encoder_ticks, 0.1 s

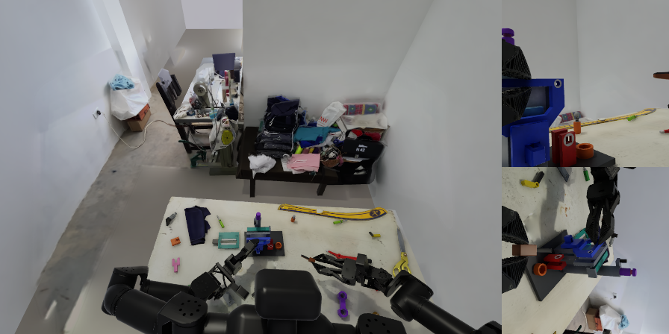R joints -69 -103 106 -132 -53 -14 27, 304 -174 142, 35 85 -39, 92 -38 -1, 14. L joints -56 69 -117 -139 -40 44 33, 376 68 135, 77 -64 1, 4 2 -100, 10. Camera -62 75 1182, 63 3 -77, 7 -100 1
1262,878,3259,551,1449,1884,2358,14,1407,2838,716,468,1591,2549,2419,10

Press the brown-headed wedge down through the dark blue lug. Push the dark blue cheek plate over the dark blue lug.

1262,878,3259,551,1449,1884,2358,0,1402,2834,721,476,1599,2542,2420,0
